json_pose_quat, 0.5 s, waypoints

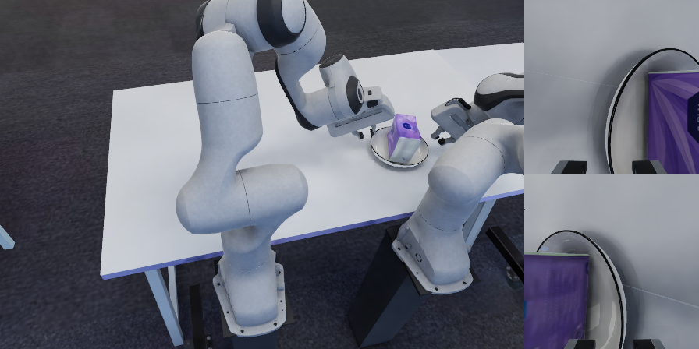R 266 -404 74, 21 56 -80, -26 -76 -60, 22. L 338 -195 71, -18 -49 -86, -29 -80 52, 26. Camera -426 304 827, 65 -14 -75, -21 -98 0
{"right": {"position": [0.266, -0.404, 0.074], "rotation": [0.309, -0.936, 0.156, -0.058], "gripper": 0.022}, "left": {"position": [0.338, -0.195, 0.071], "rotation": [0.265, 0.948, -0.167, -0.048], "gripper": 0.026}}

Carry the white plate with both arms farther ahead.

{"right": {"position": [0.263, -0.405, 0.063], "rotation": [0.300, -0.938, 0.165, -0.054]}, "left": {"position": [0.339, -0.195, 0.065], "rotation": [0.284, 0.943, -0.166, -0.048]}}
